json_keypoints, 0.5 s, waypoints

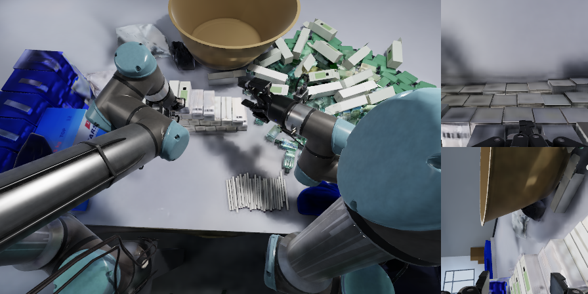R 497 -48 236, 63 73 -27, -18 -20 -96, 68. L 495 194 141, 26 1 -97, -2 100 0, 0. Camera 76 1 750, 42 3 -91, 3 -100 -2
{"right": {"points": [420.7, -135.5, 267.9, 504.4, -39.6, 278.2, 488.9, -57.0, 193.7]}, "left": {"points": [463.9, 193.2, 256.4, 495.0, 204.3, 140.6, 495.5, 184.3, 140.5]}}

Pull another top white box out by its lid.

{"right": {"points": [420.8, -135.7, 267.6, 504.5, -39.7, 278.2, 488.9, -57.3, 193.1]}, "left": {"points": [493.0, 194.1, 256.1, 524.2, 205.0, 140.3, 524.7, 185.0, 140.3]}}
